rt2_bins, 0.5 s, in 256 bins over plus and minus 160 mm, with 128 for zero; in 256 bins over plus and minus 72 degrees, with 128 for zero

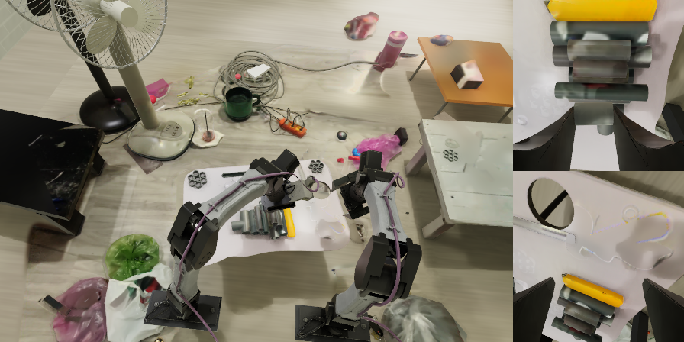R 360 -247 129, 31 -4 -95, -86 -45 -26, 86. L 317 -10 131, 13 -27 -95, -97 -21 -7, 34. Camera -110 21 985, 55 3 -84, 9 -100 2

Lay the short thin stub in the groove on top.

0 127 128 127 128 128 128 1 128 128 123 129 129 128 255
